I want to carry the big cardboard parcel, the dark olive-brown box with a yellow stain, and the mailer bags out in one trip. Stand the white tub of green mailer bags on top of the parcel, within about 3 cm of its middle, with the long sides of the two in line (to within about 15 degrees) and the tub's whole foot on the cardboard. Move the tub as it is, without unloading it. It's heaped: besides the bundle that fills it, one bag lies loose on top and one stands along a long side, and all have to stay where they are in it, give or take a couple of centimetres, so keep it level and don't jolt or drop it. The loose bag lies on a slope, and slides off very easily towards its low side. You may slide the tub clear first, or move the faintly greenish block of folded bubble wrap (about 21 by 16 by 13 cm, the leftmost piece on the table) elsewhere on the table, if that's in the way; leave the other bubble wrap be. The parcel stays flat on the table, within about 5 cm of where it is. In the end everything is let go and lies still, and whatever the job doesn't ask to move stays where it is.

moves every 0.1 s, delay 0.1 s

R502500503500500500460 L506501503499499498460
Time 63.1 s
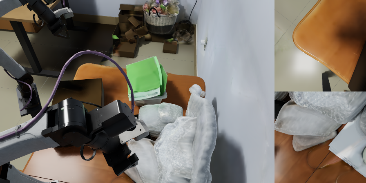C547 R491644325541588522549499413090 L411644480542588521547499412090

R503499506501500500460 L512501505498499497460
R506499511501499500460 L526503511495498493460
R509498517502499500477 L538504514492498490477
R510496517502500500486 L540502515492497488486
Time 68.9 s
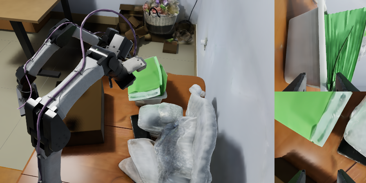C547 R490651406529583547558523422029 L490697495579515440500403477027

L515507482499502504500
L512508486499500505500
L510508491499498505500
L511508492499497505500
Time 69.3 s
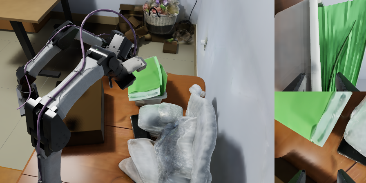C547 R490651406529583547558523422029 L495697488575515436499403477027

L510508495500497504500
L510507493500498503500
L509506494501498502500
L509505495501497502500
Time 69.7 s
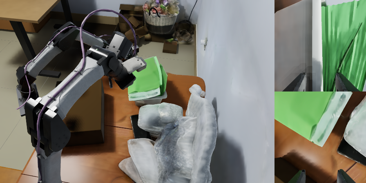C547 R490651406529583547558523422029 L497698485575516436502402478027

L509504496501497501500
L508504497501497501500
L506505498501497501500
L504506501501497501500
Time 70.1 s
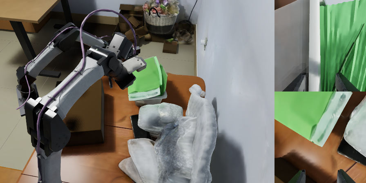C547 R490651406529583547558523422029 L499698483575516436502402478027

L503506502501497501500
L502506502501497502500
L502506502501498502500
L502506502501498502500
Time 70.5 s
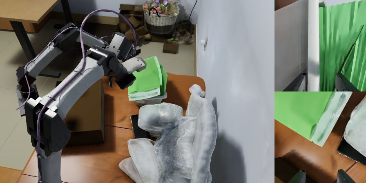C547 R490652405529584547558523422029 L500698483575516436502403478027

L501506501
L501504500
L500502499
L500501499
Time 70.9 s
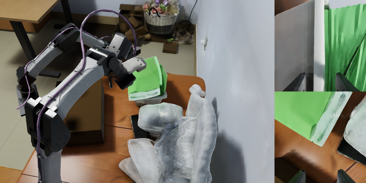C547 R490652405529584547558523422029 L500699484576517438504403477027

hold
hold
hold
hold
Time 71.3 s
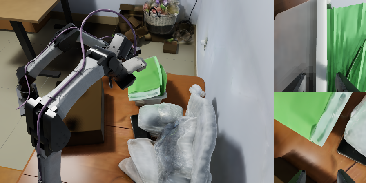C547 R490652405529584547558523422029 L500700483576518438504403477027

L500499500500500499495
L500500499500500500495
L500500500500500500494
L500500500500500500494
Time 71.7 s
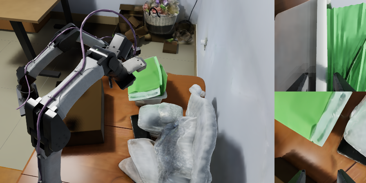C547 R490652405529584547558523422029 L500700483576518438504403477022

L500500500500500500494
L500500500500500500494
L500500500500500500494
L500500500500500500495
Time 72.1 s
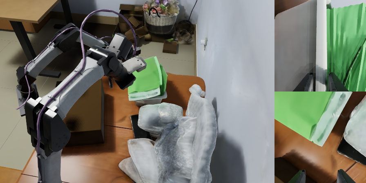C547 R490652405529584547558523422029 L500700483576518438504403477014

L501500500500500500495
L501501500500500501495
L502500500499500502495
L502500500499500503495
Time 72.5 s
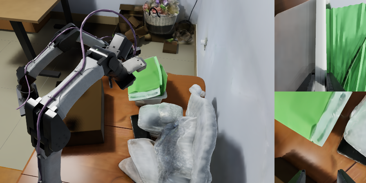C547 R490652405529584547558523422029 L500700483576518438504403477011

L503498500499500504507
L503497500499499506500
L504496500499499507500
L504496500499499507500
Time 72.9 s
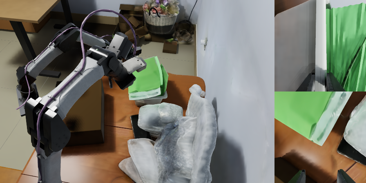C547 R490652405529584547558523422029 L501699483575520437507403477011

L504495500499499507500
L504495500499499507500
L504494500499499506500
L503494500499500505500
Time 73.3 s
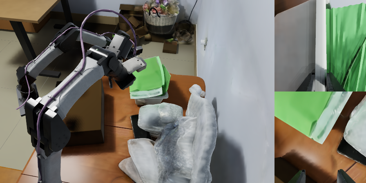C547 R490652405529584547558523422029 L502698483574524437513403478011

L502495500499500504500
L501496500
L500497500
L500498500
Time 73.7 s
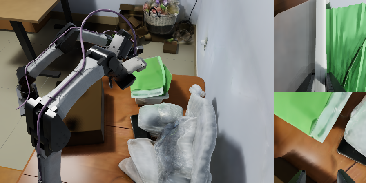C547 R490652405529584547558523422029 L503697484573526437516404478011

L500498500
L500498500
hold
hold
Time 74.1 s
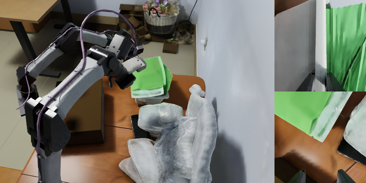C547 R490652405529584547558523422029 L503697484573527437517404478011

hold
hold
L498499501500500499490
L497499502
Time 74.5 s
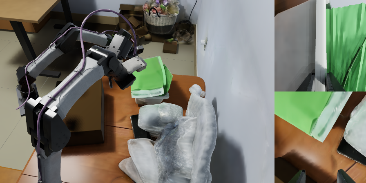C547 R490652405529584547558523422029 L503697484573527437517404478011

L492499506
L488499508500499499490
R501500503502501501500 L482499511
R503501505503501501500 L475499516
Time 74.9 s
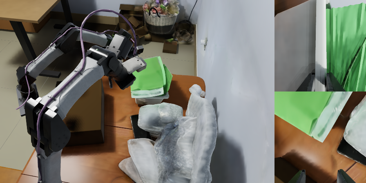C547 R490652406529584547558523422029 L502697484573526437516404478011

R506504512506503501500 L470497520500497501490
R508507518508505502500 L468496524500496502490
R512511527512508503500 L467495526500495503490
R515513535516510504500 L469496527500495503490
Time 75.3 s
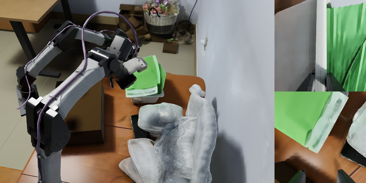C547 R491653408530581550556527422029 L496698487573524436513403479011

R517519542518511506500 L468496527501494503490
R518523546520511507500 L468496527501494503490
R518527548521511508500 L468495527501494503490
R517529547521511508500 L468495527502494503490
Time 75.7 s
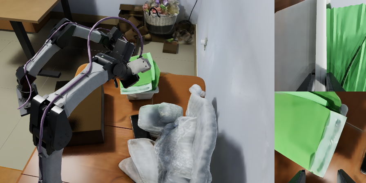C547 R495655416532575558548540422029 L490698492574523437514403480011

R516528546522511509500 L468496526502495503490
R515526545523510509500 L467495525502495503490
R513528542523510510500 L469495524502495503490
R512529540523509511500 L471494523502495504490
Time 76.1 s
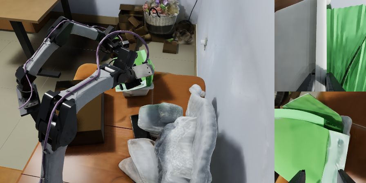C547 R499665428534564569534560427029 L481698499575522438513403481010

R509531537523509511500 L475493521503495504490
R508532534524508512500 L477494520503495504490
R505534530523507512500 L481495516503496504490
R504534527523506513500 L485495514503496503490
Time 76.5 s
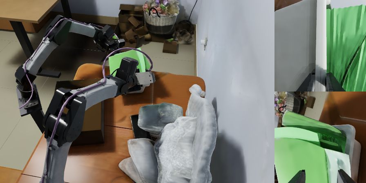C547 R501675436534554577520576438029 L476698503576522439514403482010

R503523521518504509500 L489495512504496503490
R501520517517503508500 L492496510504497503490
R499518514515503508500 L493496509504497503490
R499521513514503508500 L493495509504497502490
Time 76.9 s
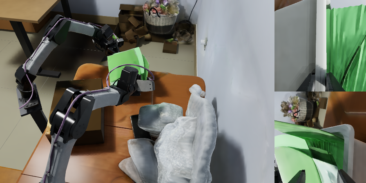C547 R501683441533544583509586451029 L474697504576522440515403483010

R498523510510502507500 L493496509504497502490
R498525507508501507500 L493496510504497502490
R497527504506500506500 L494496509504497502490
R496529503504500506500 L495496507504497502490
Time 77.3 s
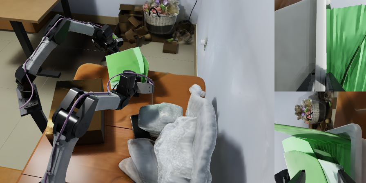C547 R501684443533535587503592462029 L473697505577523440516403483010

R496531502502500506500 L498496505503498501490
R496532502501500506500 L499498503
R496533501501500506500 L501501502
R495534501500500506500 L501502501
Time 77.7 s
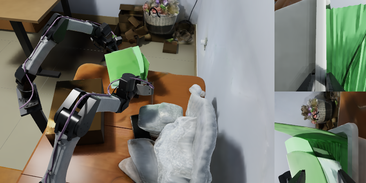C547 R501686443533530589500595468029 L472696506577525442517403481010

R495533500499500506500 L501501501
R495532500497499505500
R495532500496499504500
R495532500495499504500
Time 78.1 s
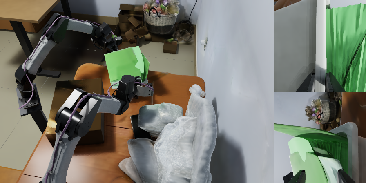C547 R501686443534527590498596471029 L472696506577525442518403482010

R495531500495499504500
R495532499495499504500
R495530499495499504500
R495529498494499504500
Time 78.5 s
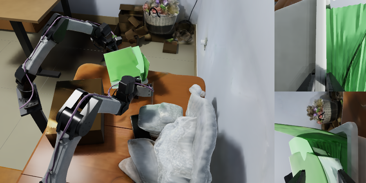C547 R501687444533526591499596473029 L472696506578525442517403481010

R495528497493499504500
R495527497492499504500
R495527497492499504500
R495526497492499504500
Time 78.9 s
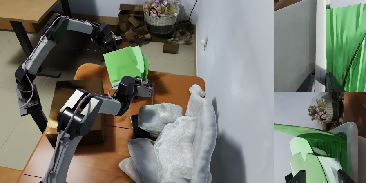C547 R501687444533525591499597474029 L472696506578525442517403481010

R497521499492499504500
R498516502492499505500
R500511504492499505500 L501500500500500502490
R500507506492499506500 L502500500
R501503506493499506500 L503499500500500503490
R502500505494500506500 L503499500499500504490
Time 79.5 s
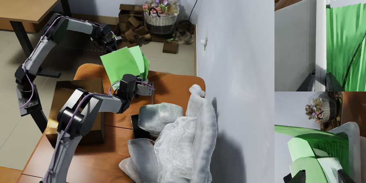C547 R502687446532528590497596471029 L472696506578525442517403481010

R503497504495500505500 L504499500499500504490
R504493503497500505500 L504500499499501504490
R504489503498500504500 L503501498498501504490
R505484502 L502503497497501503490
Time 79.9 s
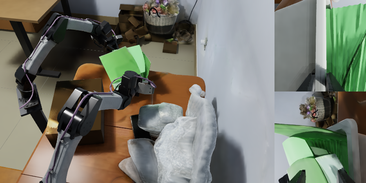C547 R502687447530534589492594467029 L473694507577529443520404479010

R506476501 L501507496496501503490
R506468499 L501508495495501502490
R504461497500498497500 L501508495495501502490
R502454495498496494500 L500509495495501502490
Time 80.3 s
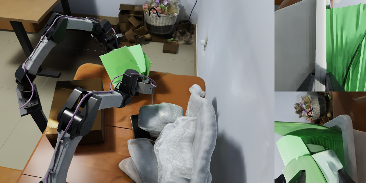C547 R501687447529538588489592463029 L473693508577530444521405477010

R497450491494492489500 L500508495495501502490
R494446489491489484500 L500509495495501502490
R492443488490486481500 L500508495496501502490
R490440488491485479500 L499508496496501502490
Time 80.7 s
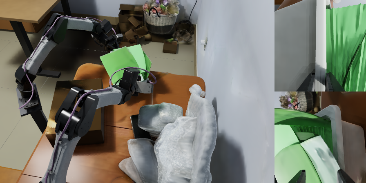C547 R498688444522550584494586450029 L474693508577530444521405478010

R488442488491484478500 L499507497497500501490
R485445488491484477500 L499504497
R483448490491483477500 L499503497
R483450490491483477500 L499503496
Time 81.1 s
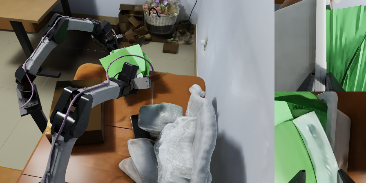C547 R492686440516562577513576436029 L473694508577528443521404480010

R486451490491484477500 L499501496
R488452489491484477500 L499501497
R488452489492485476500 L500500497
R488453489492485476500 L500499498
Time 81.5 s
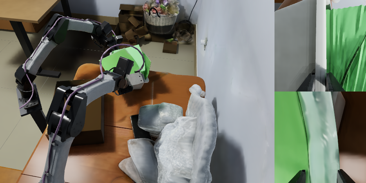C547 R484686438510573568535561429029 L473695508577527443520404482010

R488454489491485476500 L500499498
R490454491491485476500 L500498499
R491455491491485477500 L500498499
R491460491491485477500 L501498499
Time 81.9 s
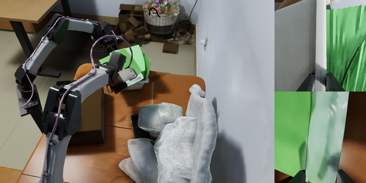C547 R476685435510581557555543429029 L473695508577527443521404482010

R491467490490485478500 L501498499
R491473490489485478500 L500498499
R498473493494490483500 L500498499
R502477495494491484500
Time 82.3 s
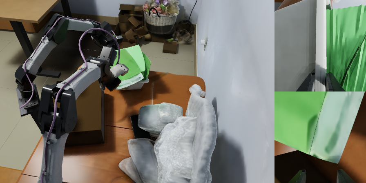C547 R469684432513587548571526434029 L473695508577527443521404482010

R504481496495492485500
R504482498495492485500
R504482500498494488500
R506483502500496489500
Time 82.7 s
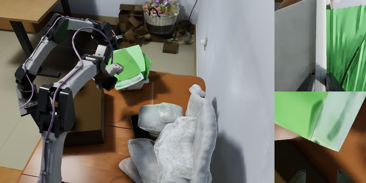C547 R465685430518590539580510441029 L473695508577528443521404481010

R508483503501498491500
R509484504502498491500
R508486504501498491500
R506486504502498492500
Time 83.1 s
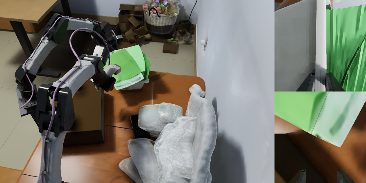C547 R464686429520591536582504443029 L473695508577528443521404481010

R507484504503498493500
R509482504504499494500
R510482504504500494500
R510482504504501494500
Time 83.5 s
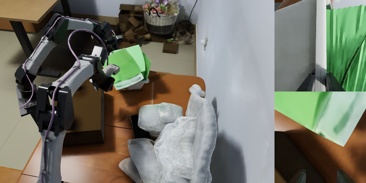C547 R464687429521591535584502445029 L473695508577528443521404481010

R510482504504501495500
R508483504504500496500
R507483505505500497500
R505484505505500498500
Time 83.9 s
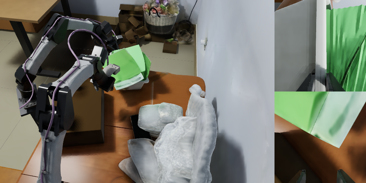C547 R465687429524591534584499446029 L473695508577528443521404481010

R503485505505501498500
R502486504504500499500
R501488502503500499500
R501490501
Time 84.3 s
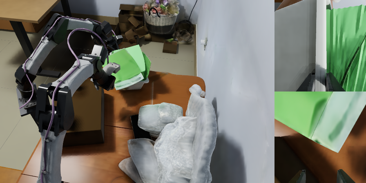C547 R465685430525590536584498446029 L473695508577528443521404481010

R500493500
R499497500
R499500500
hold
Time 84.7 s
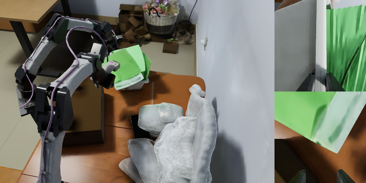C547 R466683430526589538584499446029 L473695508577528443521404481010

hold
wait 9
R501503502502503501540
R502504504505506501540
R503507508510510502540
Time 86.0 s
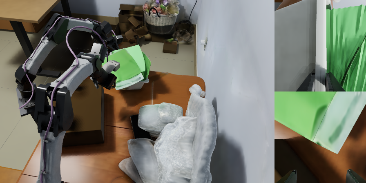C547 R466683430526589538584499446046 L473695508577528443521404481010

R503511510513513503522
R505511513516516503514
R506509517518517503500
R506503515515514502500
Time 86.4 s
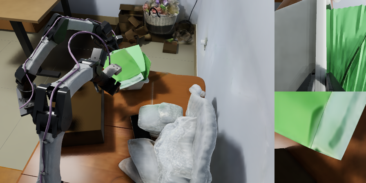C547 R466687431527586542579505438088 L473695508577528443521404481010

R504502514512510501500
R503501512509507500500
R502506509507505500500
R500509505504504501500
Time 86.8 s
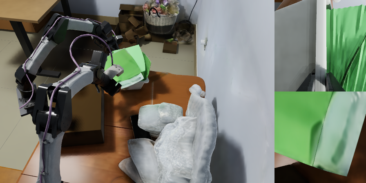C547 R469688436532581550571514431088 L473695508577528443521404481010

R499512504502503501500
R499513504
R499517504
R499519504
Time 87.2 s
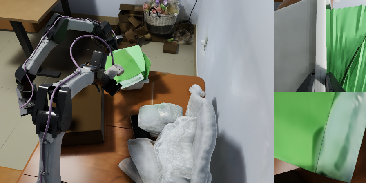C547 R469688437533579552570517431088 L473695508577528443521404481010

R499520502
R498521501
R498521500
R498521500497501501500
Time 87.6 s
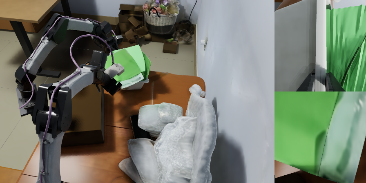C547 R469688438533578553570517431088 L473695508577528443521404481010

R498522500497501501500
R498522500497501501500
R498521499497501501500
R498516498497501501500
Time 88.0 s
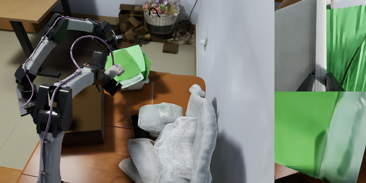C547 R469689438533578553570517430088 L473695508577528443521404481010

R499507499
hold
R500497500
R500497500
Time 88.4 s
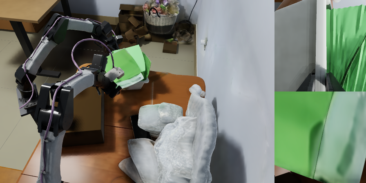C547 R469694438533580550569516429088 L473695508577528443521404481010

R500497500
R500497500
R500498500
R500498500
R500498500
R500498500
R500498500
R500498500
R500498500
R500498500
R500498500
R500498500
R500498500
R501499503499499498500
R502500505497499496500
R503501509497499497500
R504504512497499497500
R504510510497499499500
R504514507496500499500
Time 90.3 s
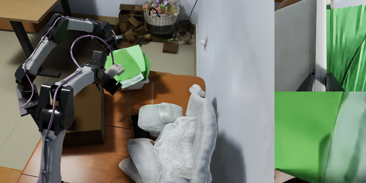C547 R470691441535579551569515429088 L473695508577528443521404481010

R502511509497502500500
R501509511498504500500
R499509512499507500500
R498510512500509501500
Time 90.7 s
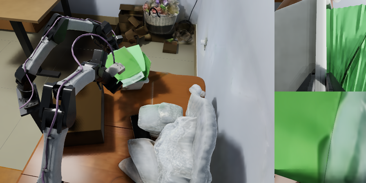C547 R471691443537579549568513427088 L473695508577528443521404481010

R498509512500510501500
R500509513500511501500
R501509512500511501500
R501510511500511501500
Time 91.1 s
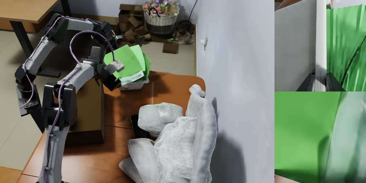C547 R470691447542578547561514422088 L473695508577528443521404481010

R501511506500509502500
R502511505499509501500
R502511505499509501500
R503511505499508501500
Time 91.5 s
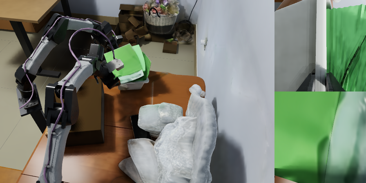C547 R470690450544578545555516418088 L473695508577529443522404481010

R503513504499508501500
R503513504498508501500
R503512503498507500500
R503513500497505500500
